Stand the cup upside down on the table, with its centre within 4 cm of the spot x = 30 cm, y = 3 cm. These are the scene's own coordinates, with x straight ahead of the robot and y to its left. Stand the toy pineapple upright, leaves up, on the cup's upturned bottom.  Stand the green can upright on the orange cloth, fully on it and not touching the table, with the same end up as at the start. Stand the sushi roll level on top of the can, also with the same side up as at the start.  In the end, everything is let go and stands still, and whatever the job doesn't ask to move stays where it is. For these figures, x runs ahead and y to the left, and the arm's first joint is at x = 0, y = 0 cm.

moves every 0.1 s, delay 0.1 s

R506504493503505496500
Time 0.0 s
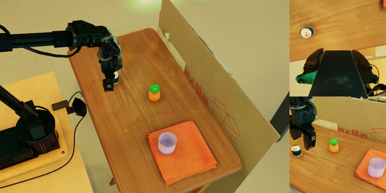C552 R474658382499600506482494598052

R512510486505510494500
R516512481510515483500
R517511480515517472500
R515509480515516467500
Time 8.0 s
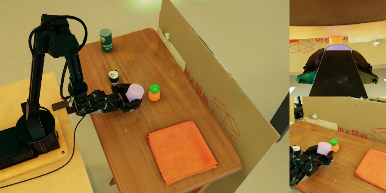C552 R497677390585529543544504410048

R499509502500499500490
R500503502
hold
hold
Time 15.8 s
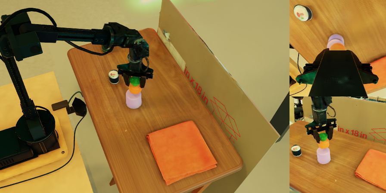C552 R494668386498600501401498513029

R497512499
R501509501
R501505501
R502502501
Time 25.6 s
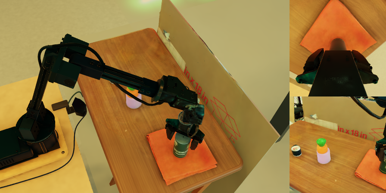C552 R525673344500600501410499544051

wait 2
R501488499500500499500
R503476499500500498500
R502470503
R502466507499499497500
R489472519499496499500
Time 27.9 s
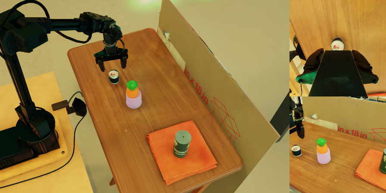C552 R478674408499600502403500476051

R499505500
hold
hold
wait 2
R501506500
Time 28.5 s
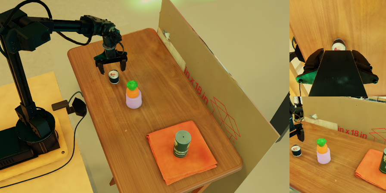C552 R477676408499600502403500475051

R501512500
R501517499499501500500
R500520497
R500518496
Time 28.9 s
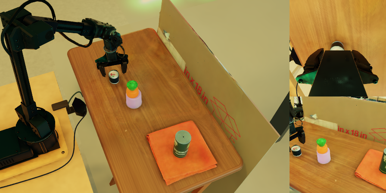C552 R478680409500600502403501476051

R500514497
R500510498
R500508497
R500504497499501501471
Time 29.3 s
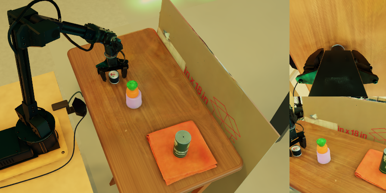C552 R478685409500600502403501475051

R500502498499501501471
R501501499500500500482
R501500499500500500492
R501500498500501500493
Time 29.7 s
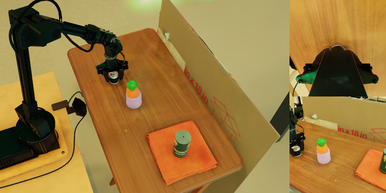C552 R477686409500600502403500475029

R500501499500500500493
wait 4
R501490502
R503480503502500499490
R504468501
R505459499502502499504
R511449492503504499500
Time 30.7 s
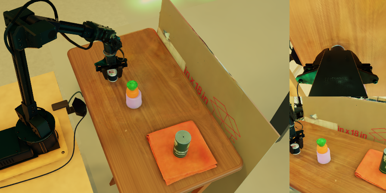C552 R477678408498600500403498476029

R517444483502506499490
R527449470502511498490
R533457462503515498504
R537472453502519499500
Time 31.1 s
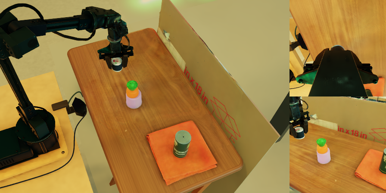C552 R485661397499600499401499487029

R540483449501521500490
R540491446501521500490
R541495445501521500504
R540499444500520501500
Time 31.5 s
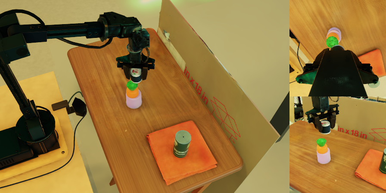C552 R500655378501600501401501512029

R540502444501518500490
R539504444501516500490
R538505444501515501490
R534506449501514501490
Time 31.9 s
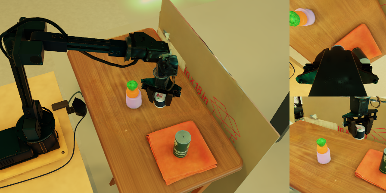C552 R515656358501600500405501532030

R530508454501513500490
R523510466501509500490
R517511476501506499490
R507513489
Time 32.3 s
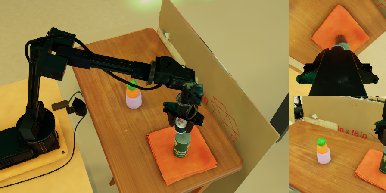C552 R524660344500600500410500544030

R500515496501501501490
R499511500
R499509501
R500504500
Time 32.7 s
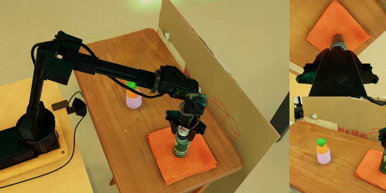C552 R524664343500600500410500544030

hold
hold
hold
R500500501501500500523
R500500501500500500523
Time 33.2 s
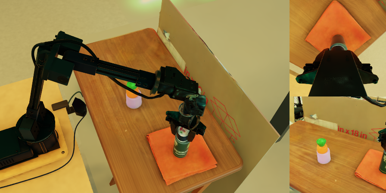C552 R524665344501600501410500544032

R500500500500500500516
R500499500
R501487500
R502475499500500498500
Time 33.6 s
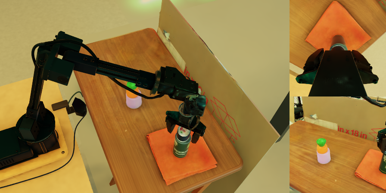C552 R524664344499600501410499544051

R500465499
R497460500
R482463502499500499500
R467470503
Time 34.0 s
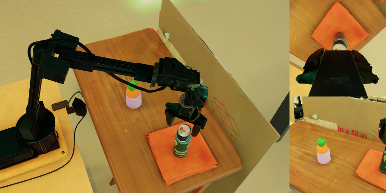C552 R523655344499600502410499544051

R462479504
R464487504
R479492502
R492495500
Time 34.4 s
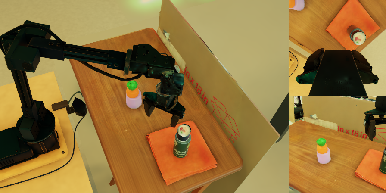C552 R510649345499600502410498544051

R499497499
R500498499
R500498499
R500497499
R500498499
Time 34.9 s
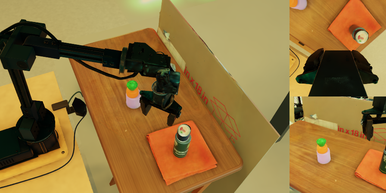C552 R509648346499600502410498544051

hold
hold
hold
hold
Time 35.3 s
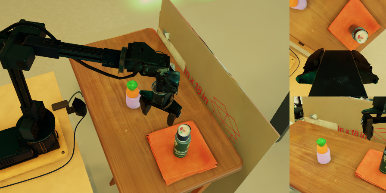C552 R509648346499600502410499544051

hold
hold
hold
hold
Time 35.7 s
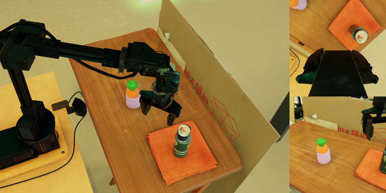C552 R509648346499600502410499544051

hold
hold
hold
hold
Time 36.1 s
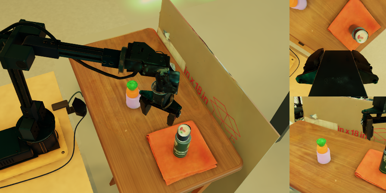C552 R509648346499600502410499544051

done
